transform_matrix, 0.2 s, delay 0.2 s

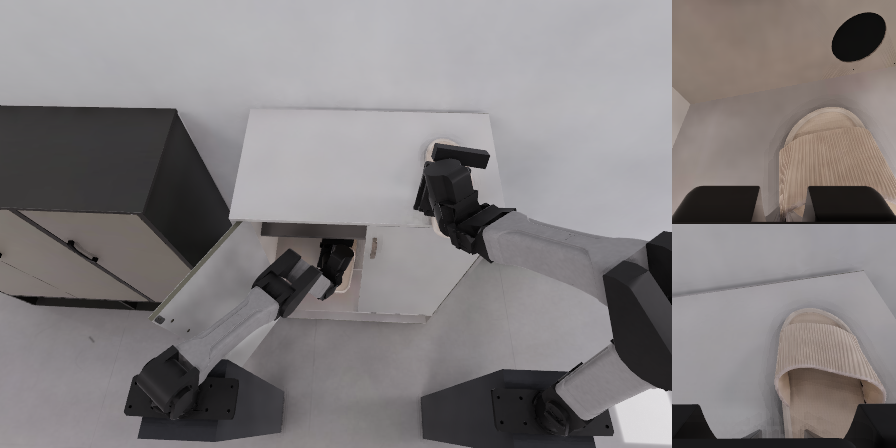R 404 -137 35, 84 -1 -54, -8 -99 -10, 36. L 467 98 -443, 85 7 -52, -4 -98 -21, 4. Camera -33 37 736, 46 3 -89, 4 -100 -1
right matrix: 0.532 -0.078 0.843 0.404 -0.125 -0.992 -0.013 -0.137 0.837 -0.098 -0.538 0.035; gripper: 0.036
left matrix: 0.523 -0.044 0.851 0.467 -0.203 -0.976 0.075 0.098 0.828 -0.212 -0.519 -0.443; gripper: 0.004

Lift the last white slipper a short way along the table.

right matrix: 0.519 -0.063 0.852 0.444 -0.132 -0.991 0.007 -0.136 0.844 -0.116 -0.523 0.037; gripper: 0.037
left matrix: 0.513 -0.039 0.858 0.465 -0.192 -0.979 0.070 0.098 0.837 -0.201 -0.509 -0.440; gripper: 0.021
